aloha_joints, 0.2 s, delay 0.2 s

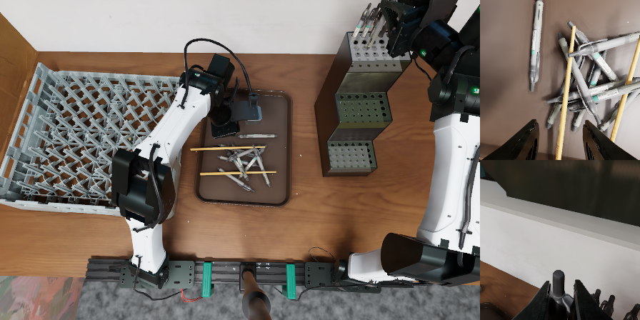R joints -10 94 109 -27 -36 -9, 475 -242 488, 88 43 -18, 44 -90 3, 14. L joints -22 118 104 -67 18 60, 384 47 146, 2 -33 -95, -99 -12 2, 29. Camera 24 19 906, 34 1 -94, 2 -100 -1
[-0.381, 2.061, 1.810, -1.174, 0.314, 1.050, 0.31, -0.169, 1.642, 1.906, -0.475, -0.631, -0.149, 0.15]

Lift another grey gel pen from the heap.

[-0.384, 2.056, 1.813, -1.175, 0.310, 1.045, 0.31, -0.152, 1.762, 1.953, -0.396, -0.637, -0.105, 0.00]
